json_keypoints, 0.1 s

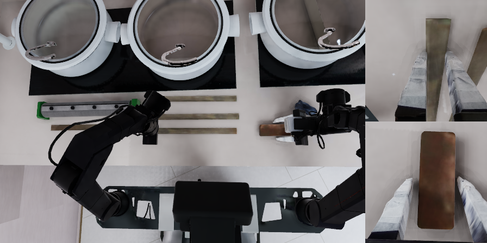R 251 -227 17, -2 71 -71, 100 2 0, 55. L 247 189 12, 1 0 -100, 100 1 1, 21. Camera 149 -2 851, 15 11 -98, 2 -99 -11
{"right": {"points": [252.4, -312.0, 102.1, 213.0, -227.8, 17.4, 288.0, -226.1, 17.5]}, "left": {"points": [245.2, 189.6, 132.1, 267.3, 189.2, 12.4, 226.0, 188.9, 11.9]}}

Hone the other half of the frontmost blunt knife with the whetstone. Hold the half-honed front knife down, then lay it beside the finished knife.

{"right": {"points": [252.0, -312.7, 117.8, 212.4, -228.4, 33.1, 288.1, -227.2, 32.8]}, "left": {"points": [245.3, 189.8, 132.1, 256.6, 189.3, 12.2, 236.6, 189.2, 12.0]}}
